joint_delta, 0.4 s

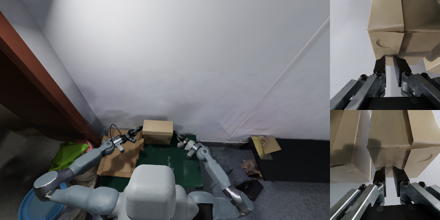R joints -54 33 6 110 -34 21 -3, 528 -108 241, 65 76 -5, 6 1 100, 13. L joints -7 -9 64 -111 16 -15 -20, 531 150 288, 66 -75 -2, -5 -1 -100, 13. Camera -42 -33 1224, 63 0 -77, 3 -100 2

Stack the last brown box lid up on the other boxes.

R529561476437430534539501 L601453421562557488458501
